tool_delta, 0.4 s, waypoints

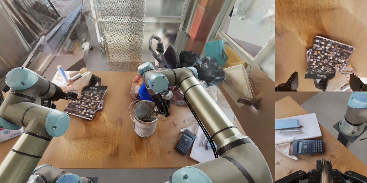R 183 661 419, 44 84 -32, -65 5 -76, 10. L -372 573 454, -2 89 45, -100 -1 -3, 88. Camera 976, 2 74 67, 100 -2 0

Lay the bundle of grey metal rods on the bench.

R638508427499496505490
